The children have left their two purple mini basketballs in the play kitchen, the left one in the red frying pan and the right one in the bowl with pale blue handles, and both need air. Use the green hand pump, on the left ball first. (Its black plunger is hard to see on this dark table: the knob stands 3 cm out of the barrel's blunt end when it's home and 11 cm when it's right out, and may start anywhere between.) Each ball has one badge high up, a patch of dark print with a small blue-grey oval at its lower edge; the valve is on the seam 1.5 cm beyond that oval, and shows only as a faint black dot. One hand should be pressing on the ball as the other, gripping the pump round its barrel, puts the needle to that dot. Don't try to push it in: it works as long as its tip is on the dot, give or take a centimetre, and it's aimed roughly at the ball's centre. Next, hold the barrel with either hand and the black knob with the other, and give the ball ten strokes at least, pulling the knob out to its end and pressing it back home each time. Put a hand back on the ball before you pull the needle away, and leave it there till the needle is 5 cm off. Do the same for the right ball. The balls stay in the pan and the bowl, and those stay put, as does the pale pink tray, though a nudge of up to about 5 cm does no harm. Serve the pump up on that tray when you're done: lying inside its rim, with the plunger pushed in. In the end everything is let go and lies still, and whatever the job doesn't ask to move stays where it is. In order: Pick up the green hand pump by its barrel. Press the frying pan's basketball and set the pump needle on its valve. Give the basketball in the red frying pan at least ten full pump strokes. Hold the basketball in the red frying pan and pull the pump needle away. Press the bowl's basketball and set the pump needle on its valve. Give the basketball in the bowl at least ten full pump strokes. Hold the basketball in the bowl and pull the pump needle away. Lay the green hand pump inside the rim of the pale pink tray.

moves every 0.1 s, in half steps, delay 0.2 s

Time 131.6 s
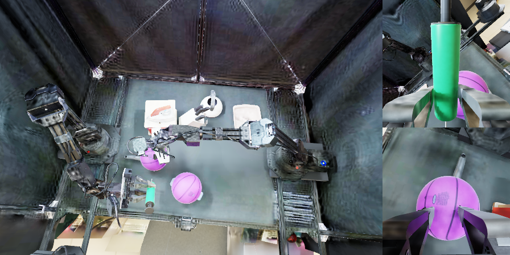C567 R464725316457590489527501404033 L474703272598521497517433572024

R542456441502474498500 L576508465503486510490
R546452433502474498500 L578506467503486510490
R548454433500474496500 L578506467503486510490
R548456433500474496500 L578504467501486510490
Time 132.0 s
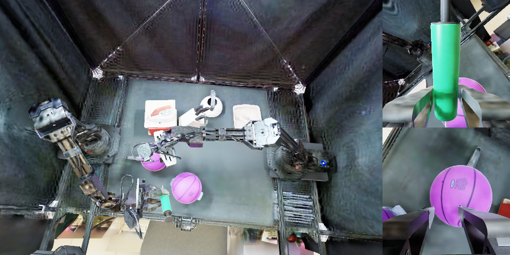C567 R472724310465592485540500408033 L487706266596528506515431571024

R550456437502476496500 L580504469501486510490
R550458439502476498500 L578504469501488510490
R550458437502474498500 L578504471501488508490
R550458437500474496500 L580504471501488508490
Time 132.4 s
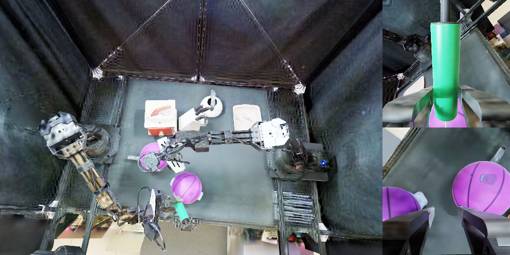C567 R481721301472594481552498415033 L500709260593534515515430570024

R550458437500474496500 L578500473501486508490
R550460439500474496500 L580500475501486508490
R546462441500476498500 L577498479500488506490
R543466447500478498500 L569496481498490504490
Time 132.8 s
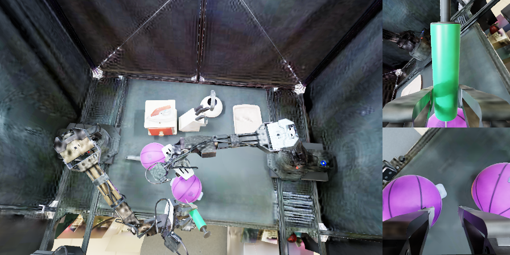C567 R489718293480596479564496423033 L513713255589540523515428568024

R533468456500482498500 L555490486498490502490
R528474464500484500500 L545488491498492502490
R522478468500486500500 L538486491498494502490
R518480469500488500500 L536486496496494500490
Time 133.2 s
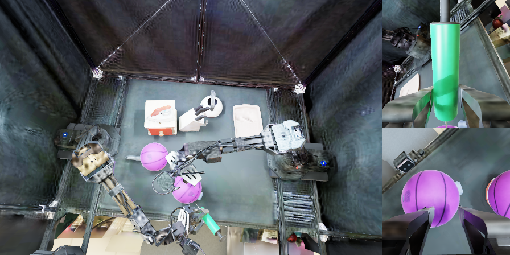C567 R495717288486596478571494430033 L522716252585544529514427567024

R516480471500490502500 L532482496496494500490
R512480473498490502500 L528482498
R510478475498490502500 L522478499
R509484479500492502500 L518478503498496498490
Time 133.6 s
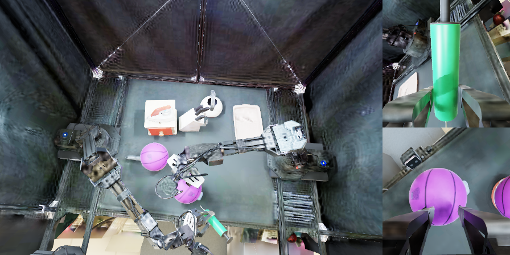C567 R497717285489597478574493433033 L527718251583546533515427567024

R509490477500490502500 L518480505498496500490
R509494477500490502500 L517484509498494500490
R509492479498492502500 L515480507
R505490484498494502500 L512474505
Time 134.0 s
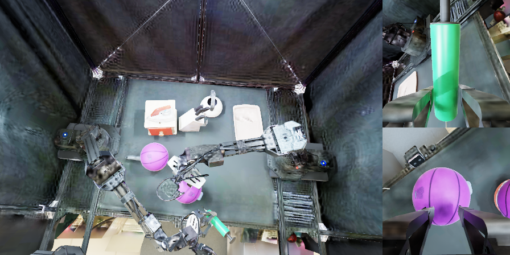C567 R498717284491597478576492436033 L528720251581548535515426566024

R501486484498496504500 L508470501496500494490
R501484486 L506472502496500494490
R501484486 L508470499496500494490
R501484486 L506470502496500494490
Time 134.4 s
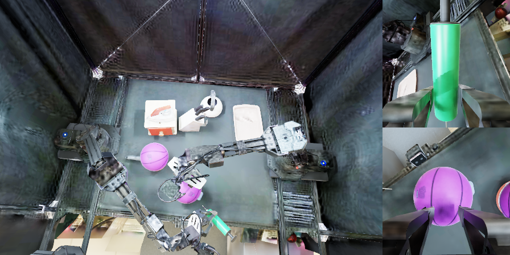C567 R499718284491597477577492437033 L529720251580548536515426566024

R501486486 L506474502
R499486490 L504478504
R500490496 L502480502
R498494498 L502482500
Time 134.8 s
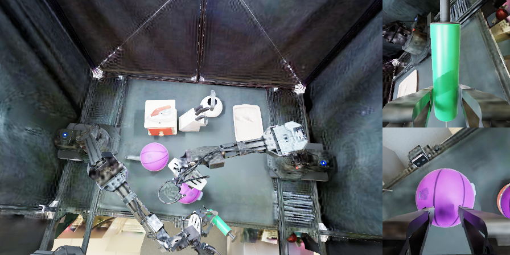C567 R499717282491597477578492438033 L530719251580548536514426566024

R498496500 L500484498
L500488498
L500492498
hold
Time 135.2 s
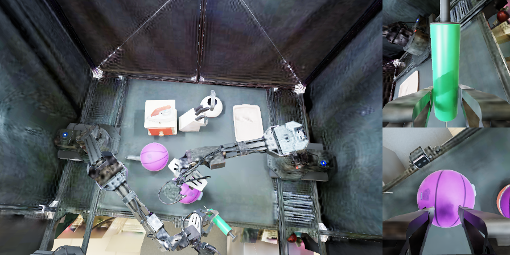C567 R499717282491597477578493438033 L530717252581547535513427567024

hold
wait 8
R504514502
R504526502
R506534502
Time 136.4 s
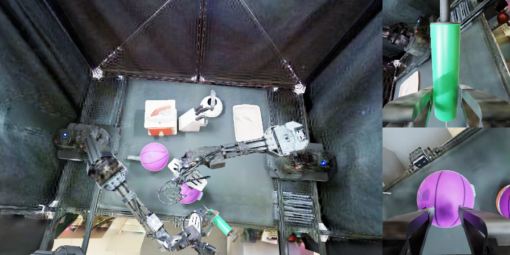C567 R498716282490597477578493438033 L530717251581547535513427567024

R506536502
R508532499
R508530499
R508526499
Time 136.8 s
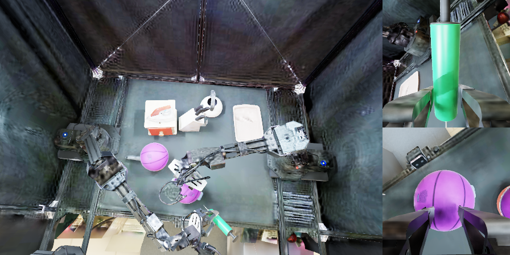C567 R498720282489597477578494438033 L530717251581547535513427567024

R508524499
R508520499
R508518499
R508518499 L495508508
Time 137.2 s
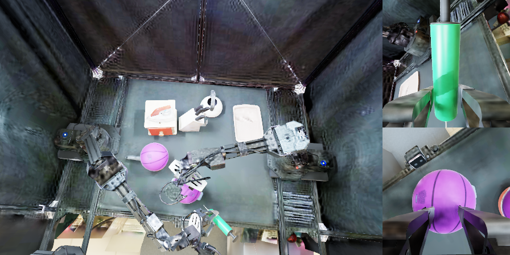C567 R498721282488596476578494438033 L530717251581547535513427567024

R508518499 L489514515
R506518500 L487514515
R506518500 L489514517
R506518500 L489512515
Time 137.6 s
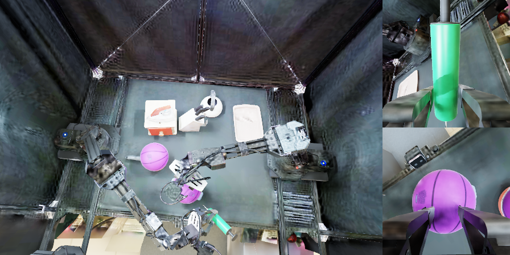C567 R499721282488596476578494438032 L529718253581547535512428568024

R506518500 L489516515
R504516500 L489516513
R504516500 L489516515
R504516500 L487516515
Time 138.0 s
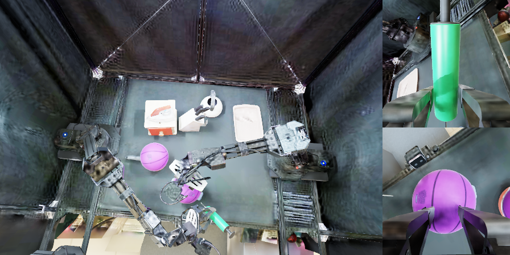C567 R499722282488596476578494438032 L527719254581547535512428568024

R504516500 L491512511
R506518500 L497510508
R506518500 L496508504
R504516500 L496506504
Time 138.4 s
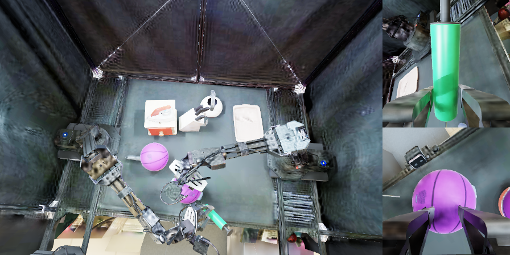C567 R499722282488596476578494438032 L526720256581547535512428568024

R504516500 L496508504
R504516500 L498506506
R504516500 L498506504
R506516500
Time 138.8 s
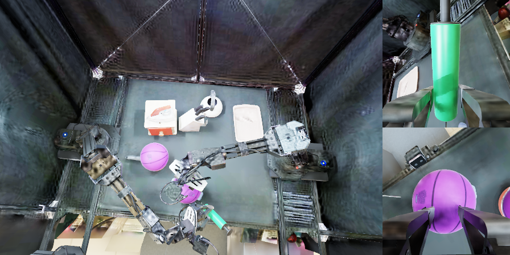C567 R499722282488596476578494438032 L526720256581547535513427568024

R506516500
R504516500
R504516500
R504516500
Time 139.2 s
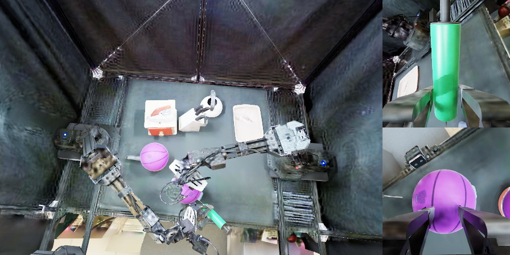C567 R499722282488596476578494438032 L525721257581547535513427567024

R506516500 L496500502
R506516500 L495504508
R504516500 L492504507
R504516500 L492504507
R504516500 L492504507
R506516500 L494504504
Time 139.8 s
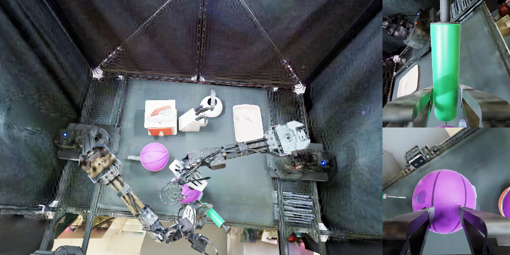C567 R499722282488596476578494438032 L524721258581547535513427567024

R506516500 L496506504
R504516500 L496502502
R504516500 L498502500
R504516500
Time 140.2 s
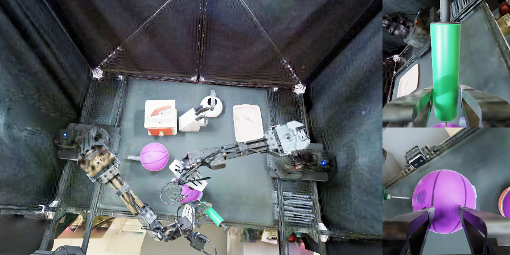C567 R499722282488596476578494438032 L524722259581547535513427567024

R506516500
R506516500
R504516500
R504516500
R504516500
R506516500
R506516500
R504516500
R504516500
R504516500 L498502502
R506516500
R516496501502496496500
R524476502502494498500
R546460497500482506500
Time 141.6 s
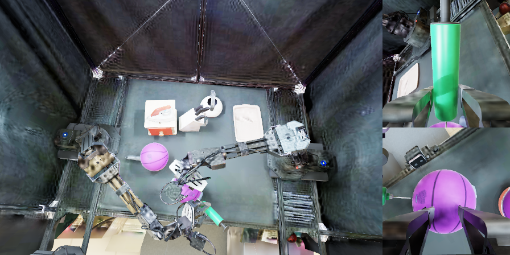C567 R499721282488596476578494438032 L523722259581547535513427567024

R555446488499472516500
R543452487497478516500
R545458479497476516524
R552462474497472516524
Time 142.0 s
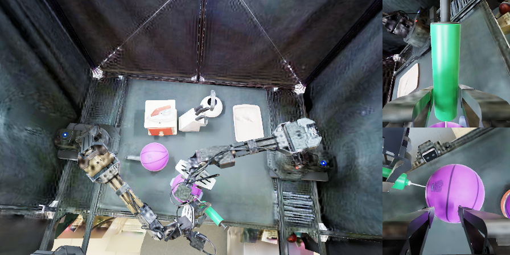C567 R506716281488596475585497447032 L523722259581547535513427567024

R560460462497466520514
R559462454499464522500
R555468450499462520500
R553472448499462520500
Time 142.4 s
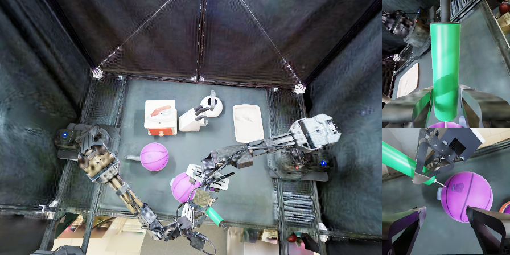C567 R517709275482594471594508467056 L523722259581547535513427567024

R549476447499464518500
R546480443499462518500
R542484441499462518500
R538486441499462518500
